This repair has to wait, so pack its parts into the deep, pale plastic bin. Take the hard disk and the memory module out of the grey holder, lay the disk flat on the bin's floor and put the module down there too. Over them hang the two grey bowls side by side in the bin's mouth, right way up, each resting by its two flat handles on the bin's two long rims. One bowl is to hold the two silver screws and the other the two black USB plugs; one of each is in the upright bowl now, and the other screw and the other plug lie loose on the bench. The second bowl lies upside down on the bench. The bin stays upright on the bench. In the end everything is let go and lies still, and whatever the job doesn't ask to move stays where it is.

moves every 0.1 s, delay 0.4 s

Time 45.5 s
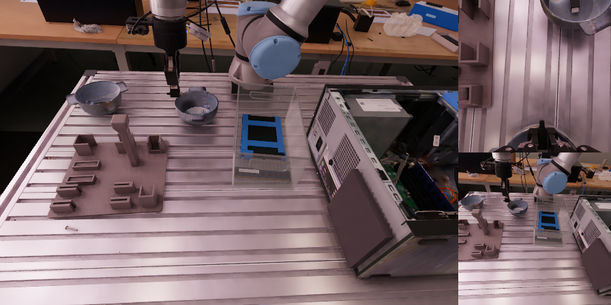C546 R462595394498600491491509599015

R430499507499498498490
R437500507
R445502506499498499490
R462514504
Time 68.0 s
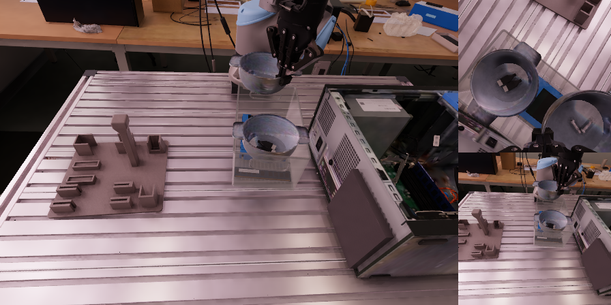C546 R534569367498600503440496580005

hold
hold
R501510500
R501520499
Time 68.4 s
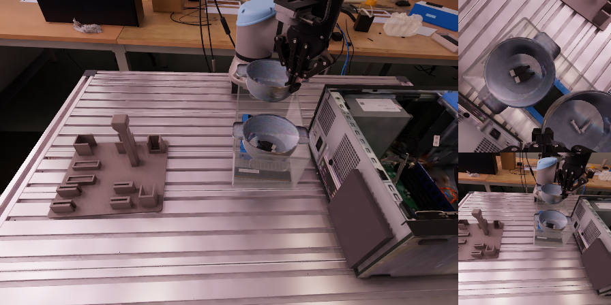C546 R536571367497600503435496576005

R501530500
R500533500
R500529501
R500522500
R500515500
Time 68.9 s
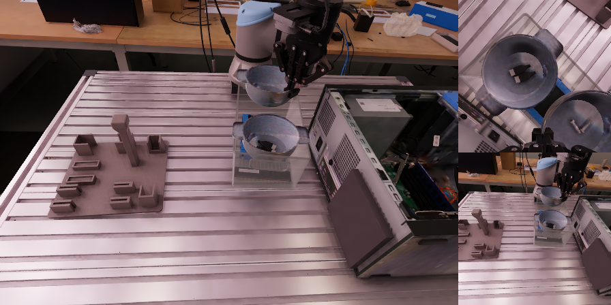C546 R536577367497600503435496576005

R500514500
R500508500500499500517
R500503500500499500517
R500499500500500500517
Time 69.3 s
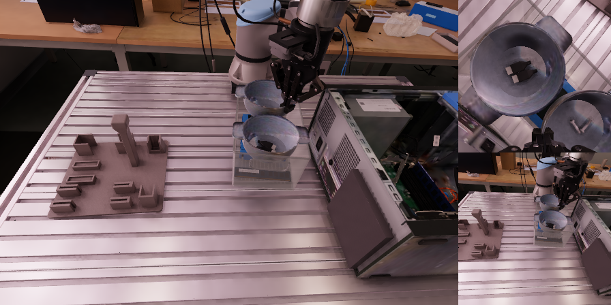C546 R536586367497600503435496576005

R500499500500500500508
hold
hold
R500489499
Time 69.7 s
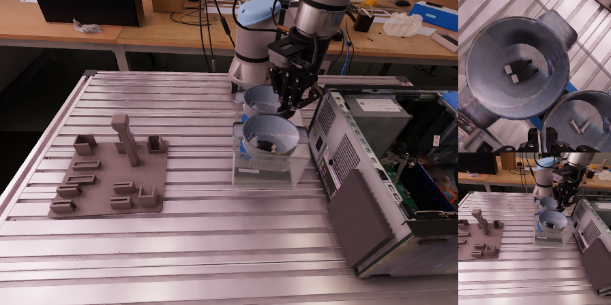C546 R536588367497600503434496575022

R500479500
R500462500500500500540
R500453500500500500540
R500452499500500500540
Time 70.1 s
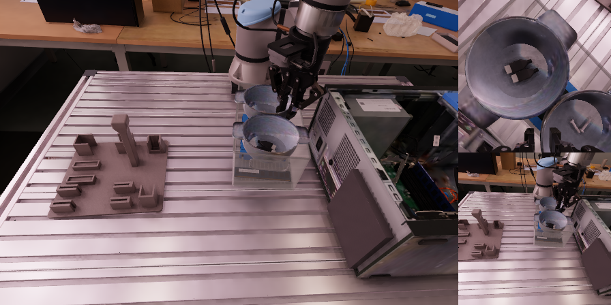C546 R536587367497600503434496575022

R500458500500500500540
R500471500500500500540
R500478500500500500529
R500490500500500500517
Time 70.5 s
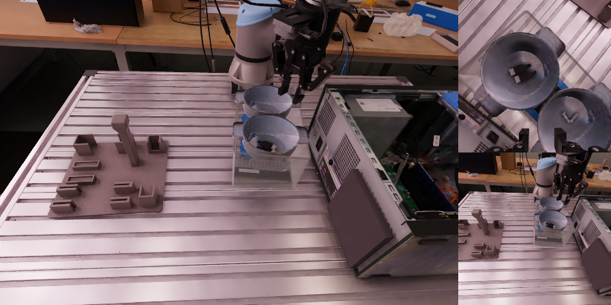C546 R536572367497600503434496575046

R500495500
hold
hold
hold
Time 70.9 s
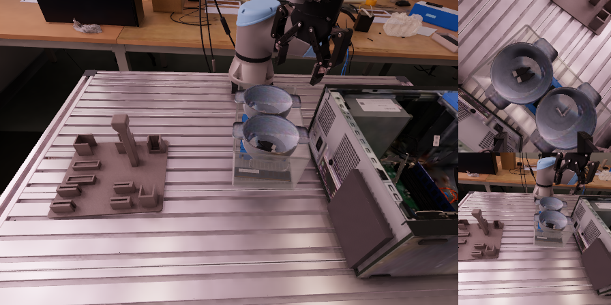C546 R536563367497600503434496575087

hold
hold
hold
hold
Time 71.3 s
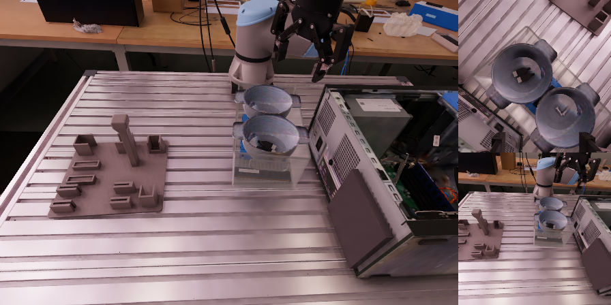C546 R536563367497600503434496575087

hold
hold
hold
hold
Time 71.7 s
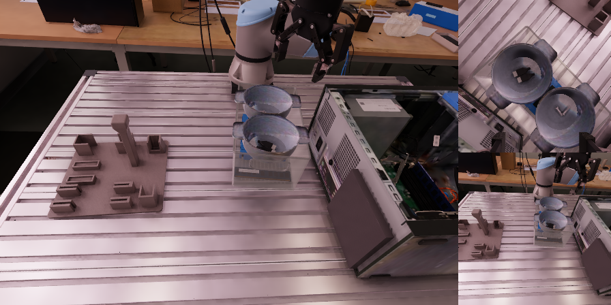C546 R536563367497600503434496575087

hold
hold
hold
hold
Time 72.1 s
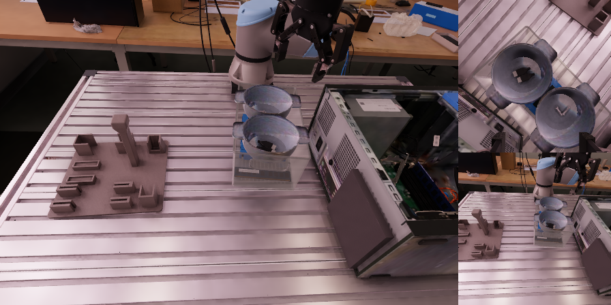C546 R536563367497600503434496575087

done
